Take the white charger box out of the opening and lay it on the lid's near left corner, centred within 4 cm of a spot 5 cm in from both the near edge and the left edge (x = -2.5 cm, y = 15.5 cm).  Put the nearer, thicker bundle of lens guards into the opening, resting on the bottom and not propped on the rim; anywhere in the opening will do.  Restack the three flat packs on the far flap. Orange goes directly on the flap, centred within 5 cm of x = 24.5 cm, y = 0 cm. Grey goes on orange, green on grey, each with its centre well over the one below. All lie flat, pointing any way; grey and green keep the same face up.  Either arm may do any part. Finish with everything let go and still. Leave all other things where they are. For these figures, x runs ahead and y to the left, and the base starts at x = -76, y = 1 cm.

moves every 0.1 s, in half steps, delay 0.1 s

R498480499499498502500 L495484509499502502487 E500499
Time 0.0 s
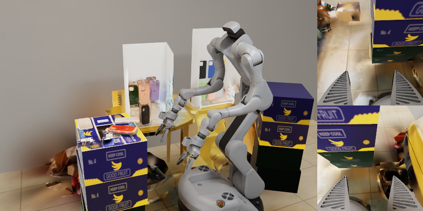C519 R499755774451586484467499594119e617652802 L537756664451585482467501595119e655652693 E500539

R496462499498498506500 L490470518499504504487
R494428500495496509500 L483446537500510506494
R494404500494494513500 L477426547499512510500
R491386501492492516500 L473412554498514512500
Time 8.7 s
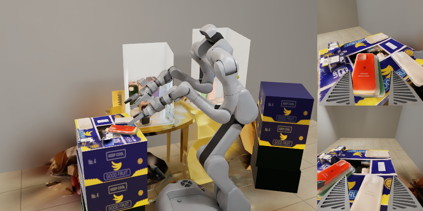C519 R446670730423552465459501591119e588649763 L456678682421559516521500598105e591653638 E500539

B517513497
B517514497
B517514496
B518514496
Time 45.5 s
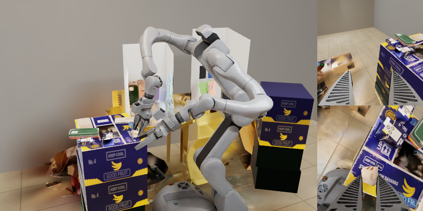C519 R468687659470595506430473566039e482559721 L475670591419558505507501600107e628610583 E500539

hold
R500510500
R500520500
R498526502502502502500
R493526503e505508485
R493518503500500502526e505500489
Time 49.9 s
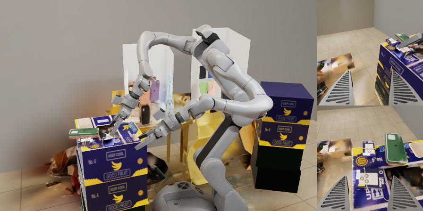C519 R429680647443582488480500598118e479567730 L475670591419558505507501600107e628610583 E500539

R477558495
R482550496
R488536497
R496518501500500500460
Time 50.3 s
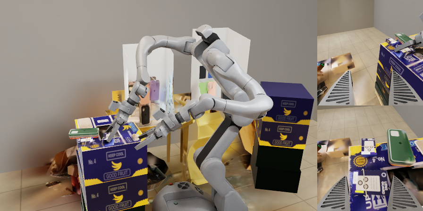C519 R425689646443582488480500598118e479573728 L475670591419558505507501600107e628610583 E500539

R500508502500500500460
R500502500500500500478
R500500502500500500483
R500500502500500500483
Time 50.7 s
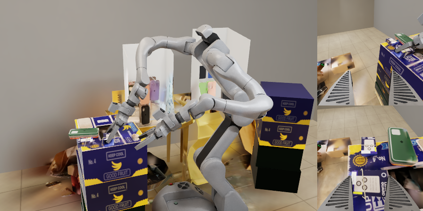C519 R425690646444582488480500598096e479573729 L475670591419558505507501600107e628610583 E500539

R500500502500500500483
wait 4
R500482502
R500464502
R494434525500498500490
R489414549500496500490
R476434589500490500490
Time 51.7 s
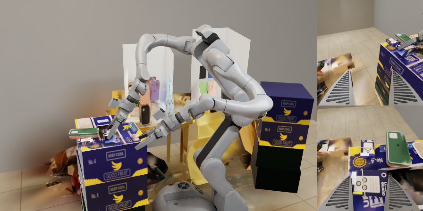C519 R425681651444582487477500597096e479567736 L475670590419558505507501600107e628610583 E500539

R470466616500486500490e502450630
R472482629500486500490e513466638
R473492629498486500490
R477518604498488502490
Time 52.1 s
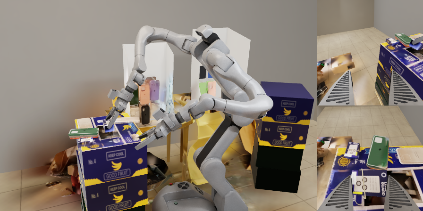C519 R421679676447582481465500594096e480559757 L475670590419558505507501600107e628610583 E500539

R479540577498492502490
R489546539
R495542513e499540512
R498522500e499530506
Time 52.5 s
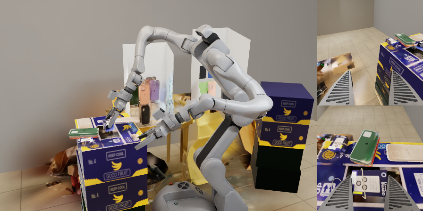C519 R418687686447582478462500592096e482560767 L474670591419558505507501600107e628610583 E500539

R500508502
hold
R497496497
R497496497
hold
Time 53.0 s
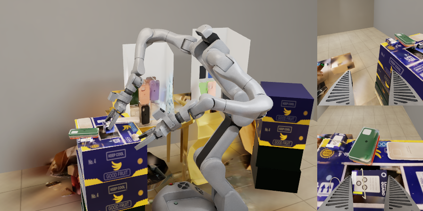C519 R418688686447582478462500593096e482564768 L474670591419558505507501600107e628610583 E500539

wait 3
R500518500
R500534500
R500562498
R500582498500498500490
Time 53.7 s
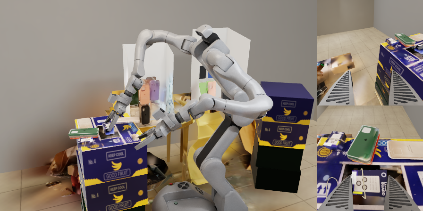C519 R417694686446581478462500593096e481568766 L474670591419558505507501600107e628610583 E500539

R504570501
R507550504e502544500
R504526501500498500525e503528507
R505516505500500500525
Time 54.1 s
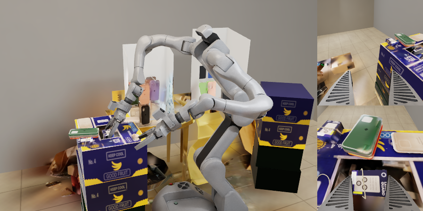C519 R417704686447582478461500592100e481575765 L474670591419558505507501600107e628610583 E500539

R502504502500500500519
hold
hold
hold
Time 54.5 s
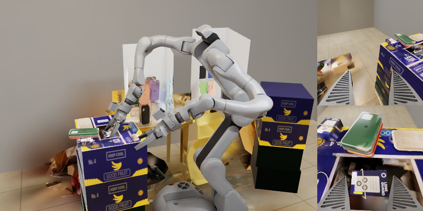C519 R418704686447581478461500592118e481575766 L474670591419558505507501600107e628610583 E500539

R507484504
R513470507
R522434513
R531406517
R535390518
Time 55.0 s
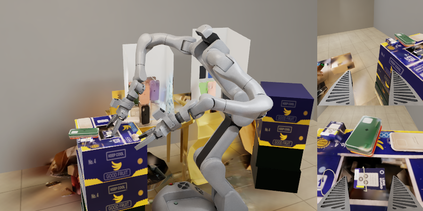C519 R423694688447582478461500592118e483569771 L474670591419558505507501600107e628610583 E500539

R535390518e534444561
R524416513e529464547
R515442507
R505470503
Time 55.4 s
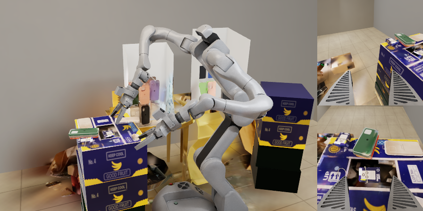C519 R429678690447581477461500592118e487560778 L474670591419558505507501600107e628610583 E500539

R501490504
R503500505
R503500505
R503500505
hold
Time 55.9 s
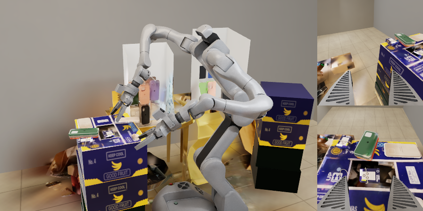C519 R429676691446581477461500592118e488559780 L474670591419558505507501600107e628610583 E500539

hold
hold
hold
hold
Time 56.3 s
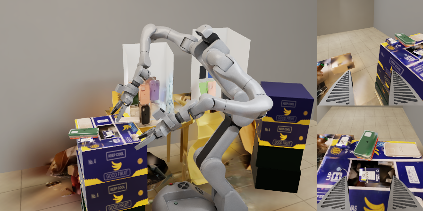C519 R429676691447581478461500592118e488559780 L474670591419558505507501600107e628610583 E500539

hold
hold
hold
hold
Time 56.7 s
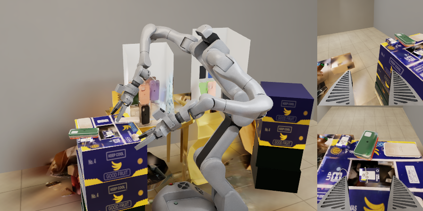C519 R429676691447581478461500592118e488559780 L474670591419558505507501600107e628610583 E500539

hold
hold
hold
hold
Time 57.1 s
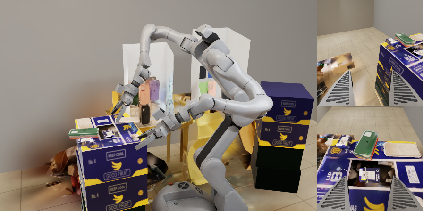C519 R429676691447581478461500592118e488559780 L474670591419558505507501600107e628610583 E500539

done
